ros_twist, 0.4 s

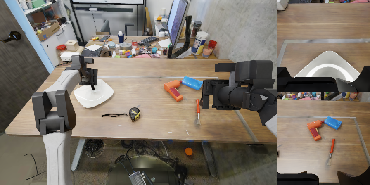R 339 -250 222, 74 0 -67, 0 -100 0, 74. L 622 335 56, 71 1 -70, 0 -100 -1, 56. Camera 15 27 623, 69 1 -72, 2 -100 0

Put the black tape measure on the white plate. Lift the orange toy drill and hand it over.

right_twist: {linear: {x: 0.000, y: 0.000, z: 0.000}, angular: {x: 0.00, y: 0.00, z: 0.00}}
right_gripper: {position: 0.074}
left_twist: {linear: {x: -0.104, y: -0.013, z: 0.075}, angular: {x: -0.01, y: 0.03, z: 0.01}}
left_gripper: {position: 0.056}
